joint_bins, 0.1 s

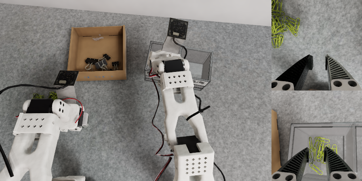R joints -15 50 -45 53 -106, 345 -51 57, 54 12 -83, -7 -98 -18, 23. L joints -13 -16 29 76 -90, 160 125 75, 0 0 -100, 7 -100 0, 19. Camera 113 -19 497, 31 6 -95, 10 -99 -3

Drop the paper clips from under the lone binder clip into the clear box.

128 115 136 135 127 52 128 128 128 128 128 43
